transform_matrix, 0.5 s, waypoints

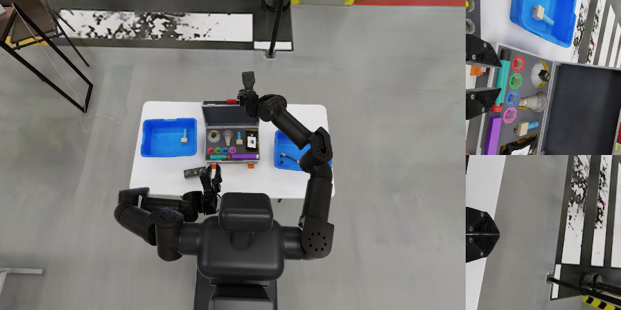R 709 4 300, 71 15 -69, 20 -98 0, 0. L 345 138 152, 85 2 -52, 12 -98 14, 27. Camera 26 19 1330, 31 2 -95, 5 -100 0
right matrix: 0.674 0.203 0.710 0.709 0.138 -0.979 0.149 0.004 0.726 -0.003 -0.688 0.300; gripper: 0.000
left matrix: 0.512 0.116 0.851 0.345 0.184 -0.983 0.023 0.138 0.839 0.145 -0.525 0.152; gripper: 0.027

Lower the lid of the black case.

right matrix: 0.674 0.204 0.710 0.709 0.139 -0.979 0.149 0.005 0.725 -0.002 -0.688 0.300
left matrix: 0.545 0.072 0.835 0.318 0.087 -0.996 0.029 0.145 0.834 0.056 -0.549 0.105; gripper: 0.000
